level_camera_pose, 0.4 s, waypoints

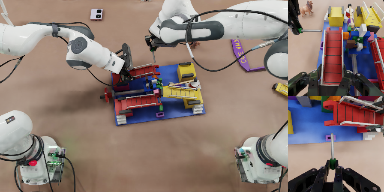R 40 901 615, -26 97 -3, -96 -26 -13, 17. L -64 914 467, 52 85 9, 16 1 -99, 52. Camera 1027, -1 94 35, 100 1 0
R510725404474597497404474487017 L484729367552585509516501401052

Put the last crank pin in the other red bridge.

R508726402474597497404474486000 L482729366552585509515501401012
